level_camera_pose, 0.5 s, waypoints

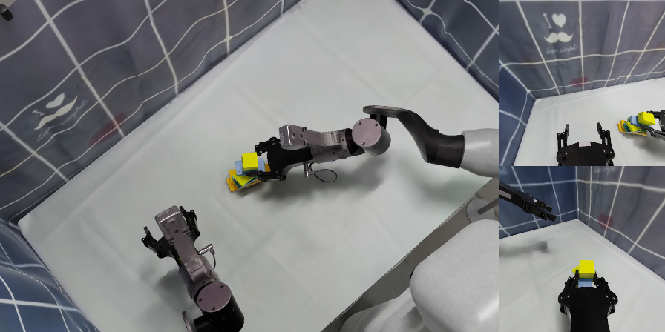R 4 1383 379, -90 42 -10, -11 -1 99, 33. L -165 1307 240, -44 57 69, 85 3 52, 71. Camera 1477, 0 97 26, 100 0 0
R501846345410542490489499599033 L459827310456557569585503552071

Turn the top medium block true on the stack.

R501847345416543468464499593031
